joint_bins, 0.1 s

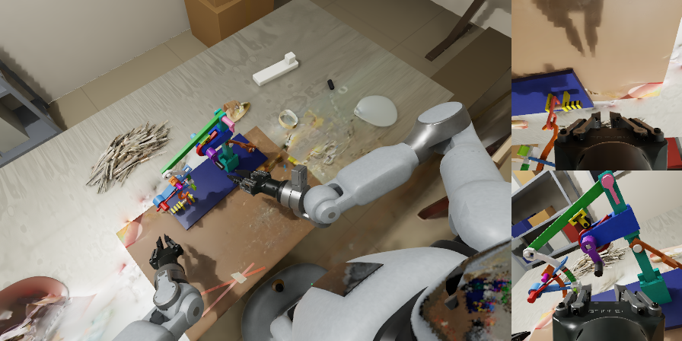R joints -13 43 -73 122 83 28 47, 471 -8 206, 84 43 -34, 24 -85 -47, 36. L joints 7 -16 84 -123 95 13 51, 447 276 110, 77 -2 -64, 3 100 0, 15. Camera 138 129 960, 36 -24 -90, -55 -83 0

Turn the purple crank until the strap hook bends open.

127 130 130 128 125 129 133 91 128 128 128 128 128 128 128 37
